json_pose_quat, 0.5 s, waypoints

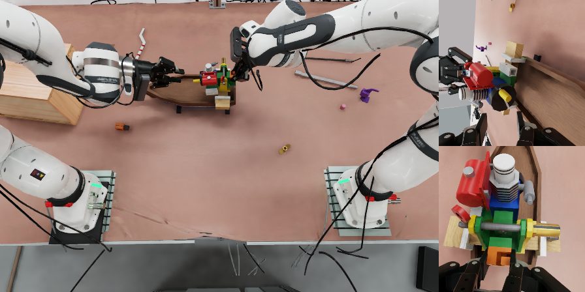R 410 -58 172, 1 46 -89, 100 -2 1, 29. L 398 147 194, 17 -89 -43, -16 41 -90, 42. Camera -225 8 1027, 37 -1 -93, -2 -100 0
{"right": {"position": [0.410, -0.058, 0.172], "rotation": [0.163, -0.692, -0.682, -0.171], "gripper": 0.029}, "left": {"position": [0.398, 0.147, 0.194], "rotation": [0.026, -0.115, 0.839, -0.531], "gripper": 0.042}}

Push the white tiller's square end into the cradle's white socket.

{"right": {"rotation": [0.162, -0.692, -0.682, -0.170], "gripper": 0.000}, "left": {"position": [0.415, 0.197, 0.194], "rotation": [0.087, 0.175, 0.893, -0.405]}}
